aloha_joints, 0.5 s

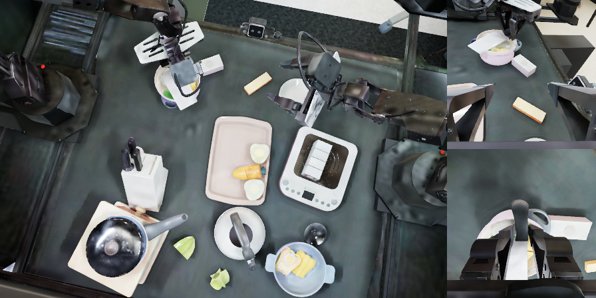R joints 28 3 30 0 57 81, -157 -184 75, 0 -1 -100, -60 80 -1, 17. L joints -18 -12 52 -5 -14 -6, -123 71 153, -26 -86 -45, -97 21 15, 61. Camera 160 13 759, -18 -4 -98, -22 98 0
[-0.321, -0.202, 0.914, -0.080, -0.251, -0.106, 1.00, 0.485, 0.048, 0.521, 0.004, 0.992, 1.420, 0.28]

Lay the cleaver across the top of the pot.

[-0.321, -0.202, 0.914, -0.080, -0.251, -0.106, 1.00, 0.486, 0.049, 0.521, 0.004, 0.992, 1.420, 0.55]
